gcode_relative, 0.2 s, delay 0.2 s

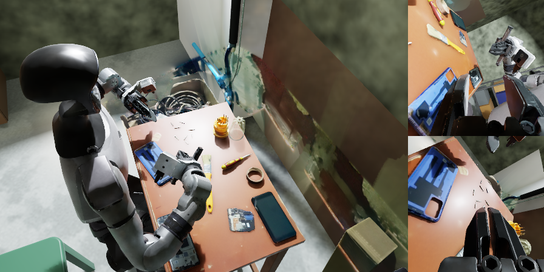R 199 6 129, 2 90 -43, 61 33 72, 3. L 161 169 125, 40 -92 -7, -36 -22 91, 36. Camera 71 -520 913, 22 57 -79, 93 -36 0

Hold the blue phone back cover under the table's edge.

T1 G91 G1 X-1.8 Y0.2 Z-14.1 A-4.8 B8.0 C-3.2 S15.0
T2 G91 G1 X0.0 Y0.0 Z0.0 A0.0 B0.0 C0.0 S35.2
